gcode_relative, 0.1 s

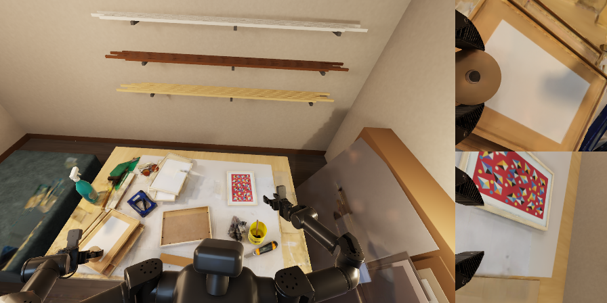R 585 -296 124, 75 23 -62, 28 -96 -1, 60. L 182 672 103, 41 9 -91, 20 -98 -1, 68. Camera -122 -14 1241, 70 1 -71, 5 -100 4

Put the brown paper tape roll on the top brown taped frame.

T1 G91 G1 X0.0 Y0.0 Z0.0 A0.0 B0.0 C0.0 S59.8
T2 G91 G1 X-0.2 Y-0.4 Z-3.1 A0.0 B0.0 C0.0 S27.6
